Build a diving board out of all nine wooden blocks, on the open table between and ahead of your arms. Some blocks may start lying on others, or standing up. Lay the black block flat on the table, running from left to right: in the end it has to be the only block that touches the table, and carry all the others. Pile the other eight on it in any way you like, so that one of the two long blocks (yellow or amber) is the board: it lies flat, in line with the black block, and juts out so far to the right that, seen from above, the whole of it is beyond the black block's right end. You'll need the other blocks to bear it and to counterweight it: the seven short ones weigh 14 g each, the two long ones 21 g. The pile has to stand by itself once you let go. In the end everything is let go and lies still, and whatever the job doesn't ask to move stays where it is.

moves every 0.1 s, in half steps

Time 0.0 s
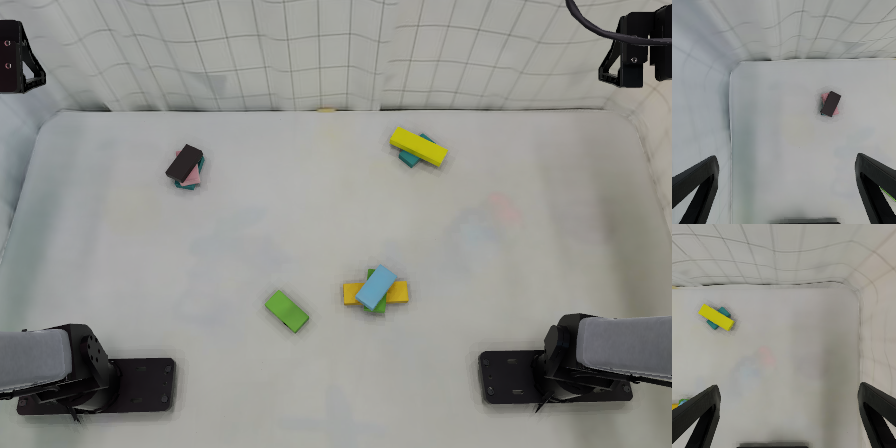C565 R587603344498588547600501504098 L413603341498588548600501502098

R499496512501492494460 L499510506497504503460
R498492526503486486460 L499520512492508509460
R486508544497476485479 L507536524488512508479
R472516555495468485500 L515546534486516507500
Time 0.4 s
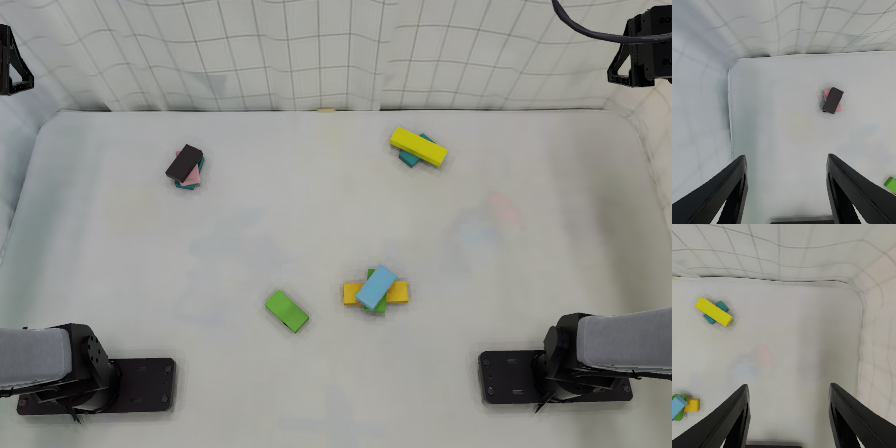C565 R586606347497591542599498511056 L413606343499590544600502499057

R464530554493466486500 L523552538485518505500
R464540543490466488500 L527552536485518505500
R468540534490470490500 L525546534487516505500
R463550531488468489500 L528552533487518505500
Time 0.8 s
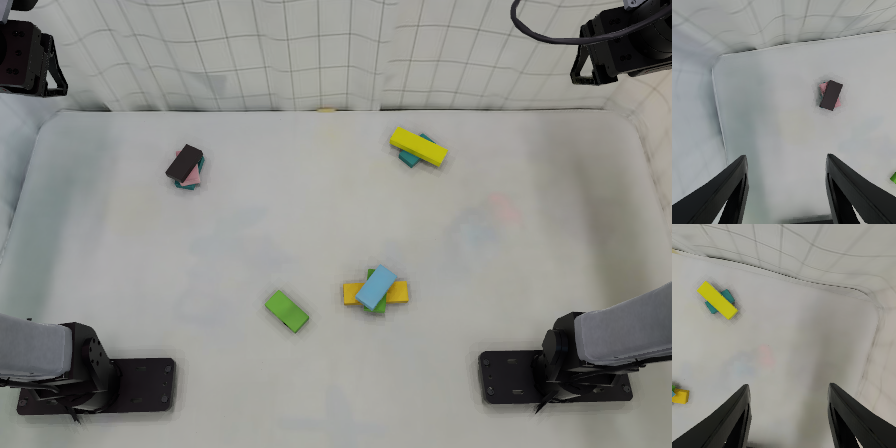C565 R580614353495594534596495528055 L417615348501594535600503491056

R454558533488464489500 L532558533487520505500
R464544525492472490500 L527548526489516504500
R463546521492472490500 L530550523487516503500
R459550522492468490500 L533554526487518505500
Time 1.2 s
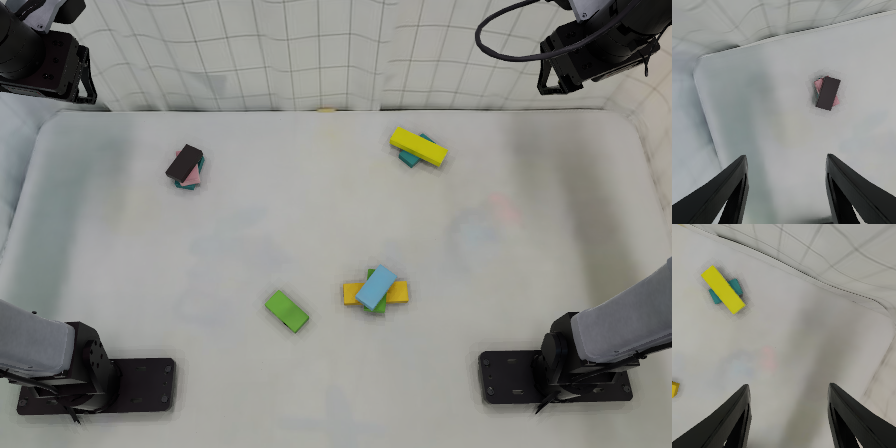C565 R574622356494596527590494543055 L422623352502596528598503482056

R461546518491472492500 L530548523489516504500
R460552516490470490500 L531554519489516506500
R456556515490468490500 L531556517489516506500
R459550512491472492500 L530550515489516506500
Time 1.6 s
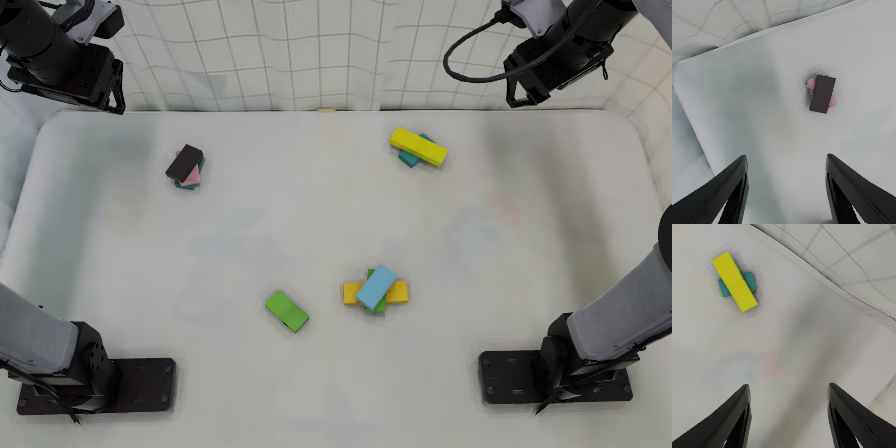C565 R567631358494598520582494557055 L427632355502598521597503475056

R459556510490472492500 L530556513487516505500
R457558511492470490500 L532558513489516506500
R457556511492470490500 L532554511489516504500
R457562511490470492500 L531556507489516506500
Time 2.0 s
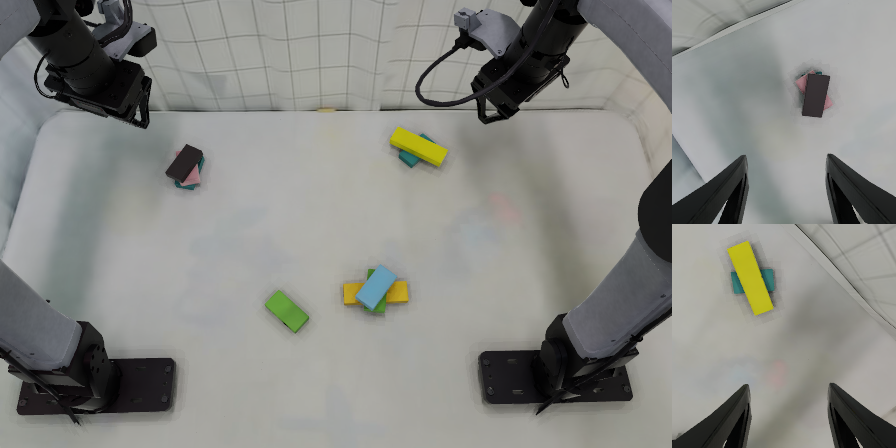C565 R560640359495599513573495568055 L432641356502599514595503468056

R454564515491470492500 L531558507491516506500
R454564515491470492500 L530556504491516506500
R448558524493470492500 L528560502489514506500
R445550535499472494500 L528560502489514506500
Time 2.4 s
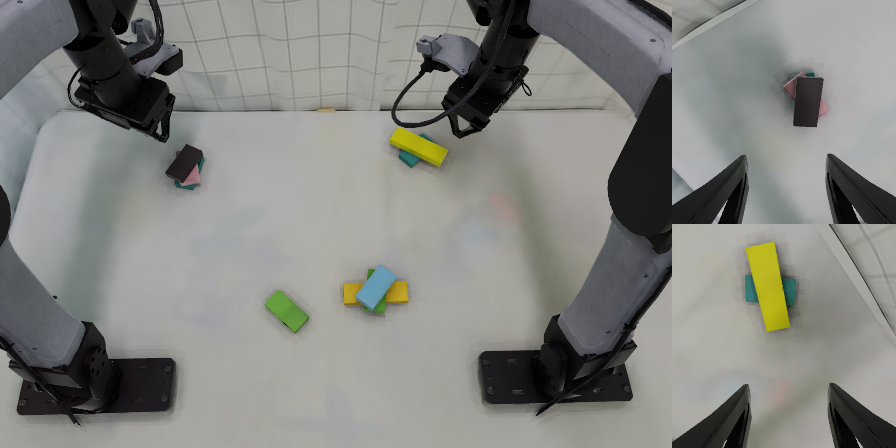C565 R553651361497600506562497578055 L436650357500600508592503462056

R443540545503474495500 L526558502489514506500
R446532550505476497500 L523556499491512504500
R451528549507478497500 L516548499495510503500
R458530542505482497500 L515540499495508503500
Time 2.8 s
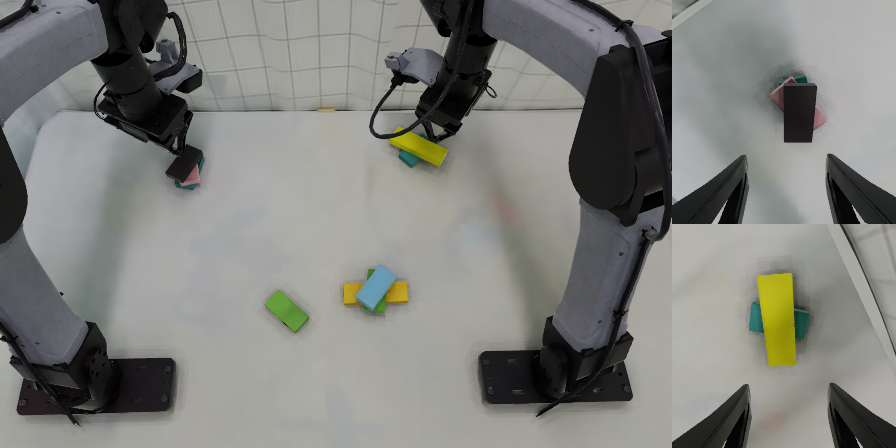C565 R546659366499600503553498585055 L439658356499600504590503457056

R466522536504486499500 L513532499497508503500
R474516525504490501500 L512526501498506502500
R480512518504494501500 L510522500498504500500
R483510513503496503500 L510518502
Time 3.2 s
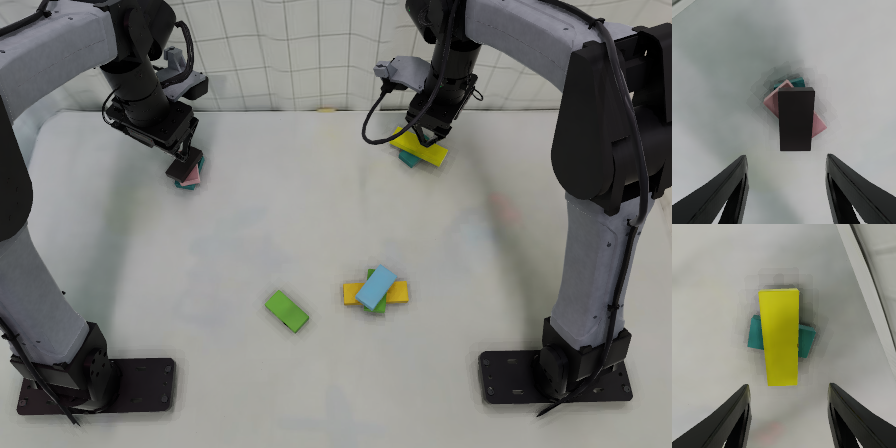C565 R544663367500600501550499587055 L440661356498600503590503456056

R483514511 L510518500498500498500
R486516507502498502500 L511518498
R490520500498500502500 L513516499
R489526494 L513516499497500497500
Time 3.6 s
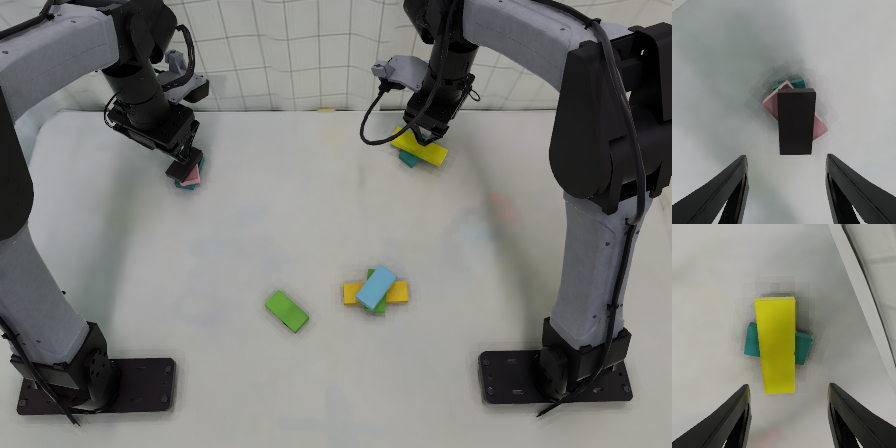C565 R543665368500600503550498587055 L440662356498600503590503456056

R489528494496500501500 L512516501
R489522494 L512514501
R489516496 L512510501
R488510497 L512508501
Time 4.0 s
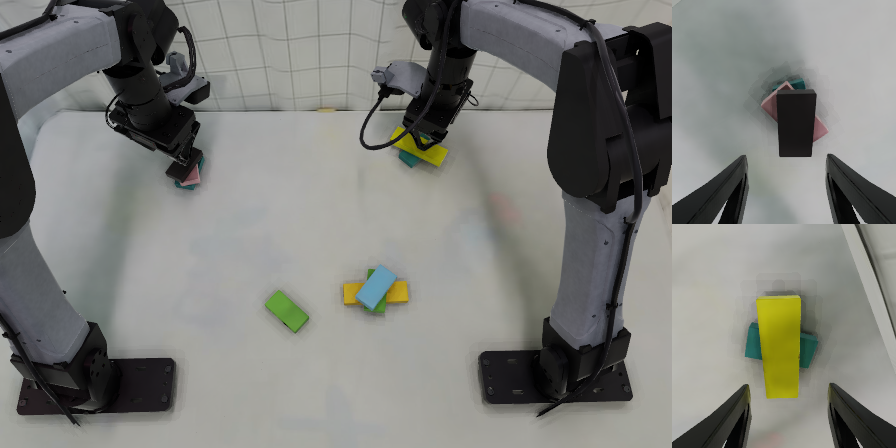C565 R543666367500600502550499587055 L440663356498600502590502456056

R488510499 L512508501
R488510499 L512508501
R488510499 L512508501
R488510499 L512508501
R488510499 L510508500
R492508498 L508506500
R494504499 L504502499
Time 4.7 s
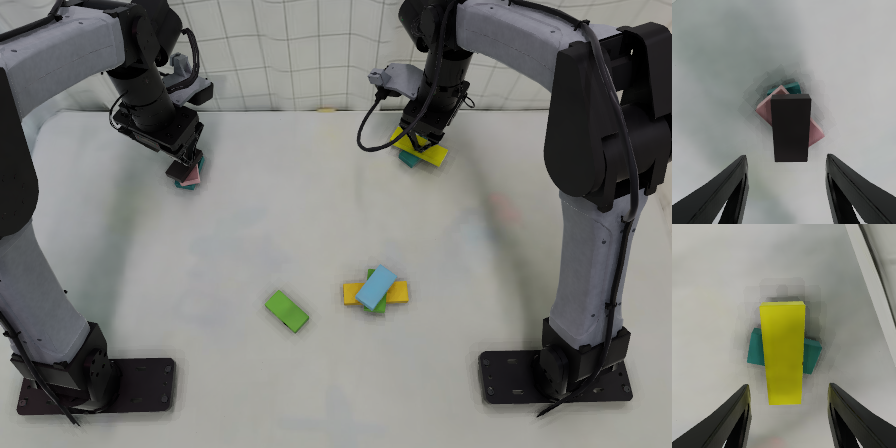C565 R542668367500600501550499587055 L441664356499600502590501456056

hold
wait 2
R494510499 L508512502500498498500
R490520498498498502500 L511522504
R493518496 L510520502
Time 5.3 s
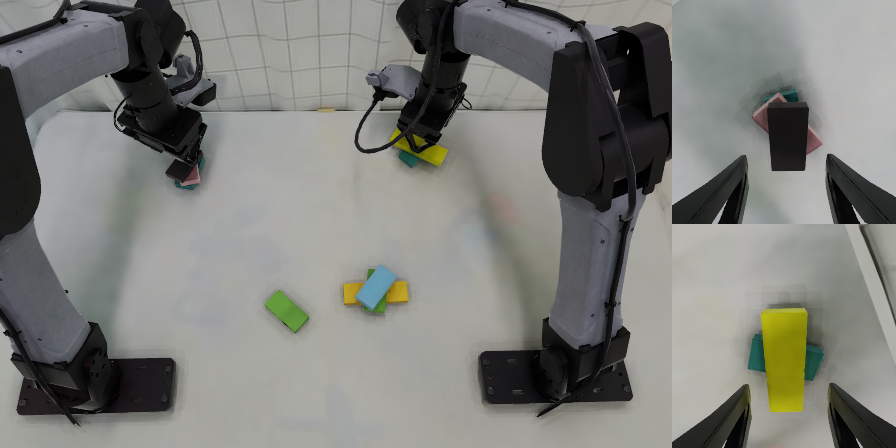C565 R541669367499600502550499587055 L442665357500600503590501457056

R495520497 L504520499
R498518500 L502516500
R500518500 L500516500
R500518498 L500518500
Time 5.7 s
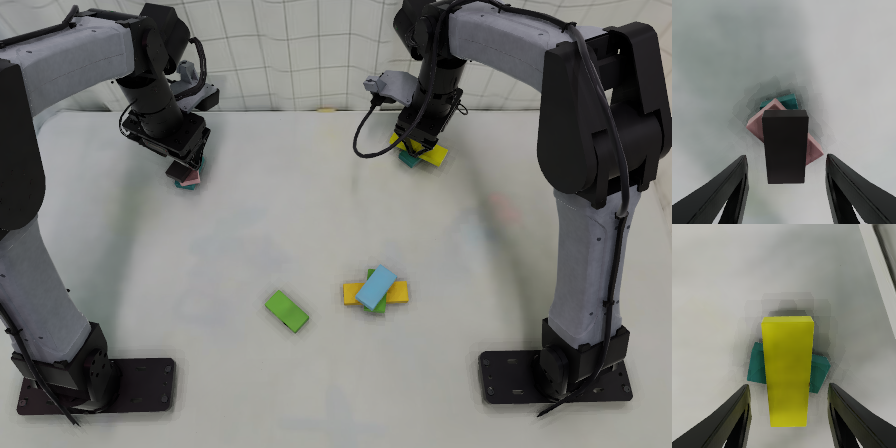C565 R541672367499600501549500587055 L443669357500600502590501457056

R500518500 L500518500
R500512500 L500514500
R500512498 L500512500
R500510500 L500510502
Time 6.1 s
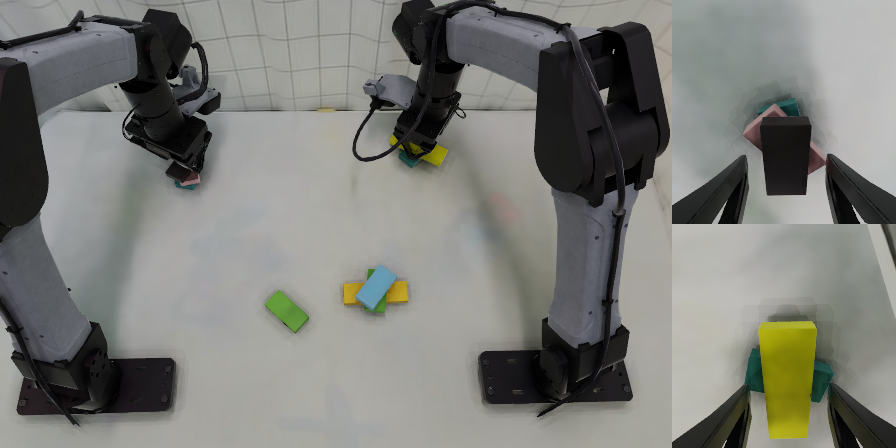C565 R541674368499600501549500587055 L443671357500600502590501457056

R500508498 L500508500
R500506498 L500506500
hold
hold
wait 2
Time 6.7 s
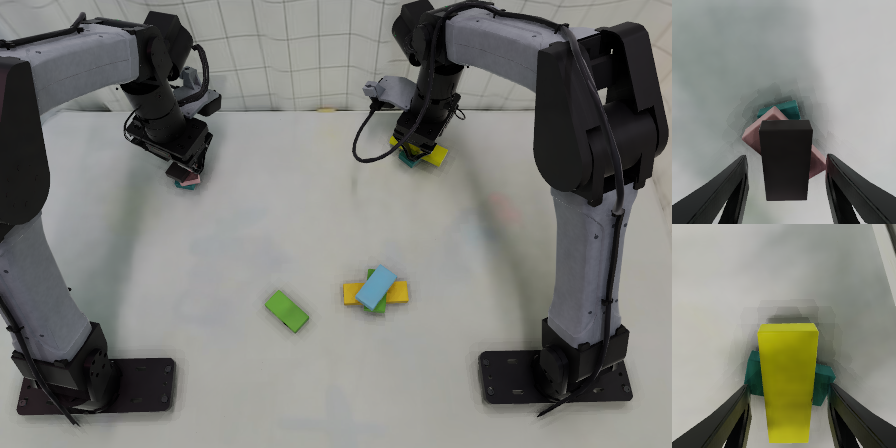C565 R541675367499600500549500587055 L443672357500600502590501457056

L500500500500500500460
L500500500500500500460
L500500500500500500466
L500500500500500500472
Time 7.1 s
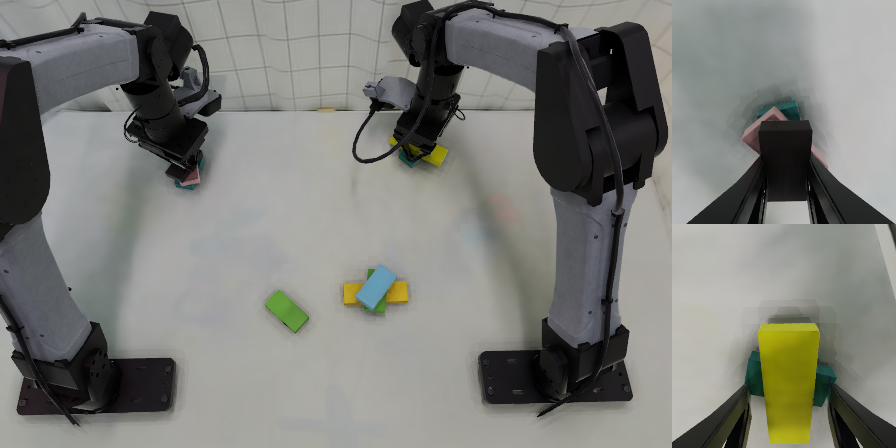C565 R541675367499600500549500587055 L443672357500600502590501457030

L500500500500500500472
L500500500500500500472
L500468508506500499490
L503436517511500498490
L519422508511514498490
L537412508515528497490
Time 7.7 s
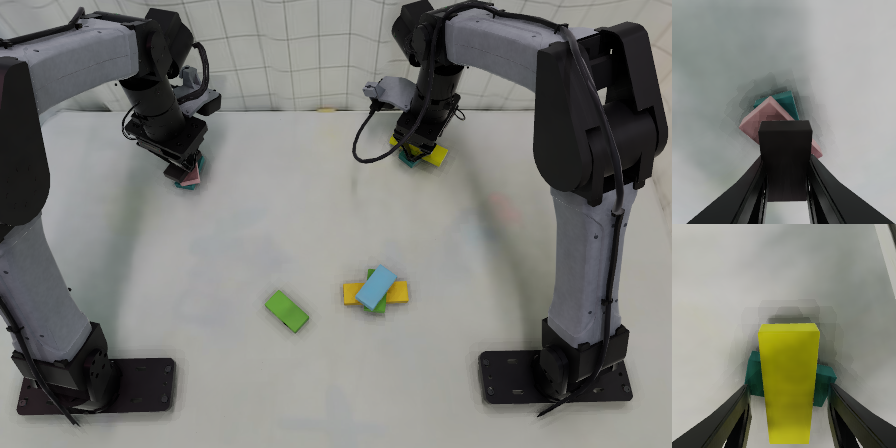C565 R541675367499600500549500587055 L444669356500600499589500455030

L552424495513540497490
L558442480511548498490
L560456480509550498490
L560460480509552498490
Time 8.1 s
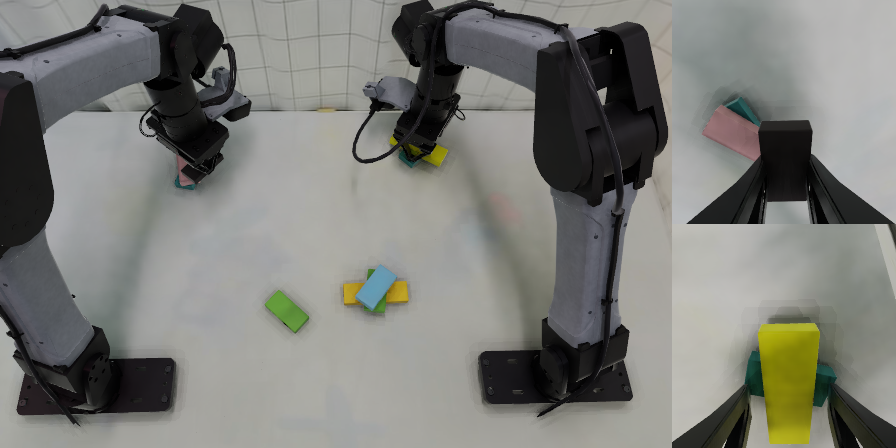C565 R541675367499600500549500587055 L454664352500600500577500436030

L562468489509552498490
L567470500509552498490
L568472498509550496490
L568474498509550496490
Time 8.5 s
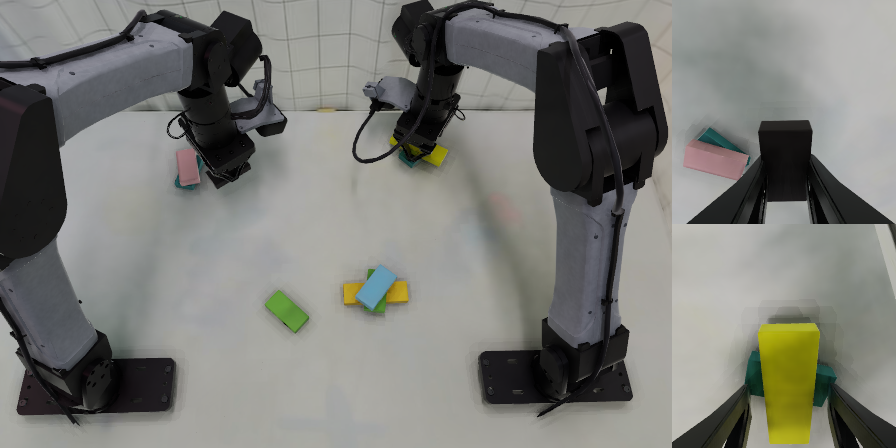C565 R541675367499600500549500587055 L465663348501600501559500419030

L569482494509550498490
L574484499511552496490
L574488497509552496490
L570492497509550496490
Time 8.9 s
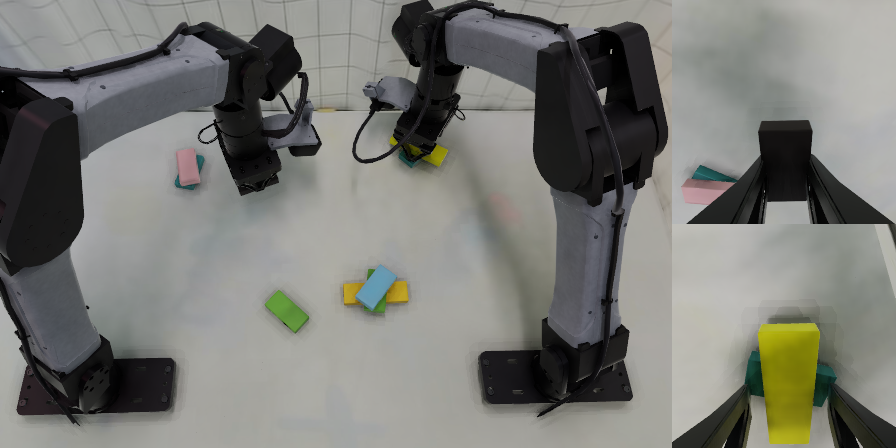C565 R541675367499600500549500587055 L476664345502600502537501407030

L569496494507550497490
L569498494507550497490
L549494502507538497490
L533502499504532499490
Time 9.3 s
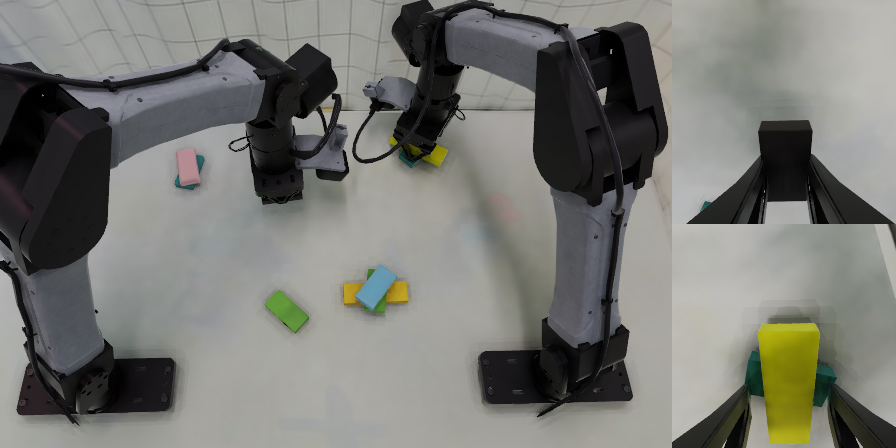C565 R541675367499600500549500587055 L484666341502600501516501401030

L523508499502526498490
L519516496502524500490
L514518491500522502490
L508514491500518502490
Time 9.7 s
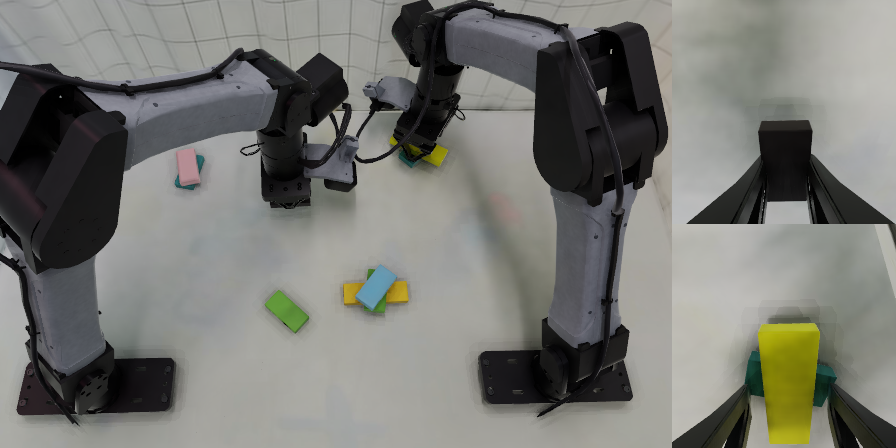C565 R541675367499600500549500587055 L487669340502600501506501400030

L503516495500512502490
L502516498500508502490
L500518500
L500518500
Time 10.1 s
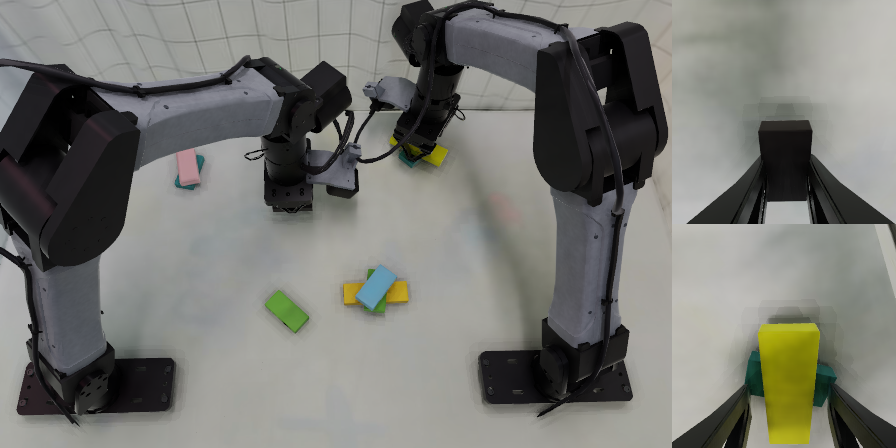C565 R541675367499600500549500587055 L488672340502600501505501400030

L500518500
L500514500
L498508498
hold
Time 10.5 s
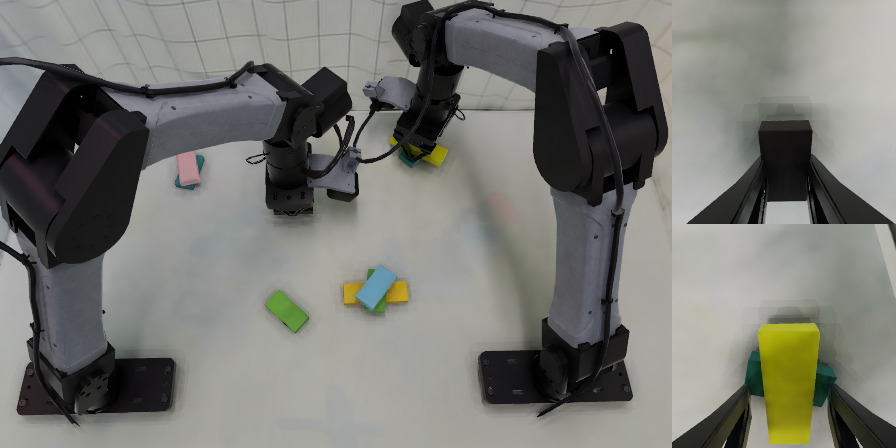C565 R541675367499600500549500587055 L488674340502600500504500400030

hold
hold
hold
L502504498
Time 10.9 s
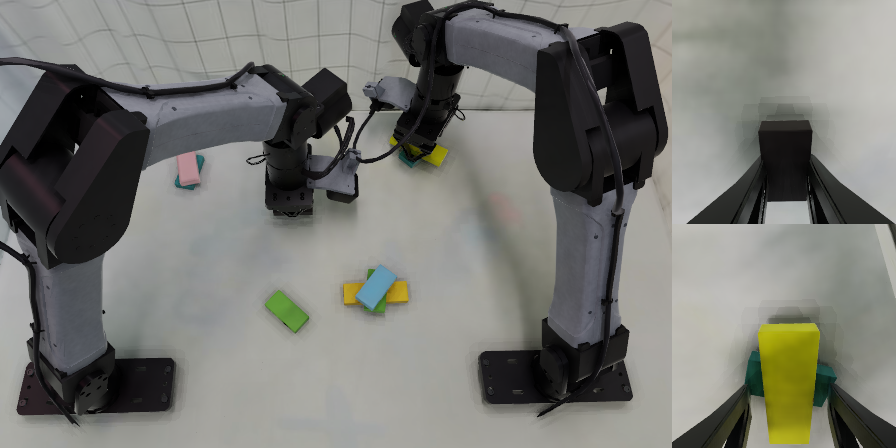C565 R541675367499600500549500587055 L488674340502600500503500400030

L504510499
L505512497
L502516498
L500518498
